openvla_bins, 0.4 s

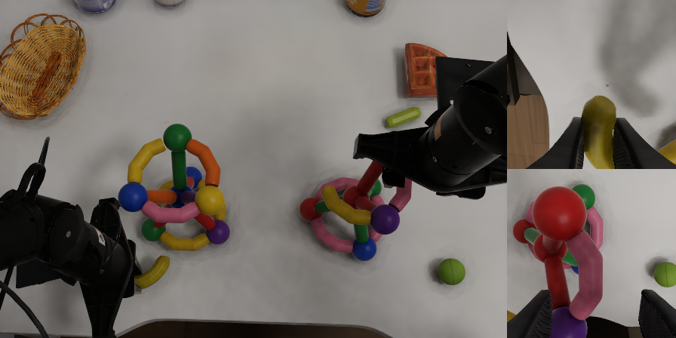R 177 11 648, -5 28 96, 99 15 0, 50. L -155 141 754, 21 40 89, -6 -91 42, 16. Camera 805, -1 -36 -93

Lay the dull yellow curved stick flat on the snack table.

128 128 128 128 128 128 128 111 111 123 134 134 110 2
